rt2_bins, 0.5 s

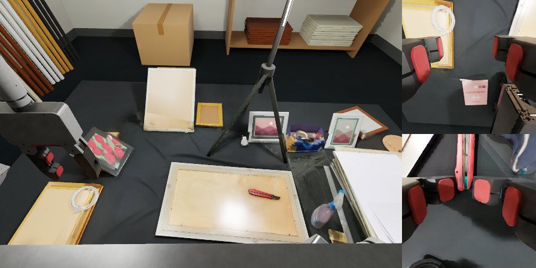R 230 -419 2, 0 -1 -100, -79 -62 0, 3. L 481 430 379, -4 2 -100, -2 -100 -2, 106. Base. Camera 137 1 964, 67 -1 -74, -1 -100 0

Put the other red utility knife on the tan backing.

0 119 145 142 129 127 128 252 128 128 128 128 128 128 0 128 128 128
